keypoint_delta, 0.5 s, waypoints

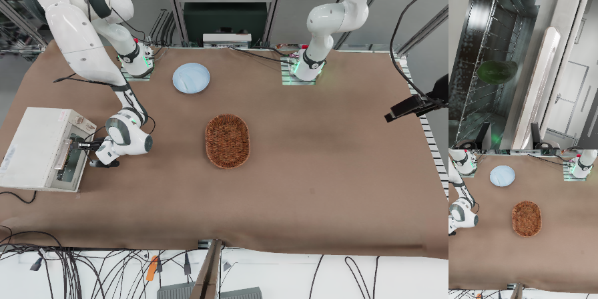R -652 747 265, -98 17 2, -17 -95 -26, 38. Camera 923, 0 95 32, 100 0 0

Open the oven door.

R478500465498495493502490521
